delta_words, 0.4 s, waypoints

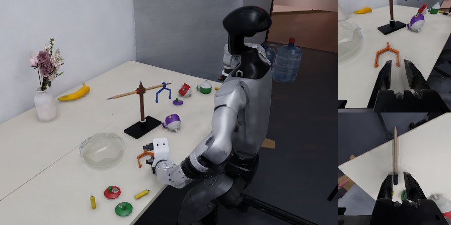R 289 687 1312, -1 100 -2, -81 -2 -59, 22. L -38 674 795, -20 42 89, 98 2 21, 27. Camera 718, 0 52 85, 100 0 0

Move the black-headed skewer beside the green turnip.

R right 4 down 19 away 5 tipaway 1 tipright 1 open 1 L right 0 open 1
